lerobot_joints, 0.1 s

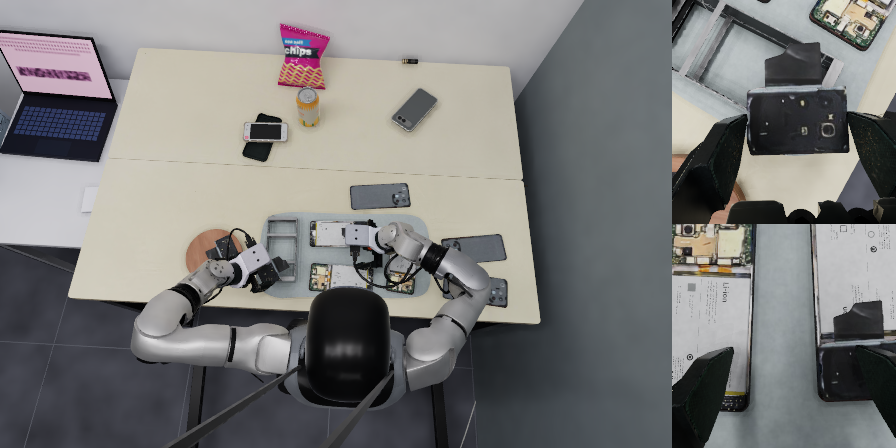R joints -66 -48 65 -6 35 42 44, 265 -19 39, -3 53 -85, 100 4 -1, 80. L joints -24 115 -56 -29 -63 2 -27, 187 202 73, 29 -48 -82, -84 -55 2, 66. Camera -22 26 1009, 34 1 -94, 7 -100 1
{"right_j1.pos": -65.8, "right_j2.pos": -47.9, "right_j3.pos": 65.4, "right_j4.pos": -5.8, "right_j5.pos": 35.1, "right_j6.pos": 42.1, "right_j7.pos": 43.6, "right_grip.pos": 98, "left_j1.pos": -24.5, "left_j2.pos": 115.1, "left_j3.pos": -56.0, "left_j4.pos": -28.9, "left_j5.pos": -63.5, "left_j6.pos": 2.3, "left_j7.pos": -27.2, "left_grip.pos": 81}

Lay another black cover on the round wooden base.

{"right_j1.pos": -64.5, "right_j2.pos": -48.3, "right_j3.pos": 64.6, "right_j4.pos": -12.6, "right_j5.pos": 37.7, "right_j6.pos": 48.2, "right_j7.pos": 38.7, "right_grip.pos": 100, "left_j1.pos": -22.1, "left_j2.pos": 120.2, "left_j3.pos": -63.9, "left_j4.pos": -23.1, "left_j5.pos": -71.5, "left_j6.pos": -8.3, "left_j7.pos": -25.2, "left_grip.pos": 65}
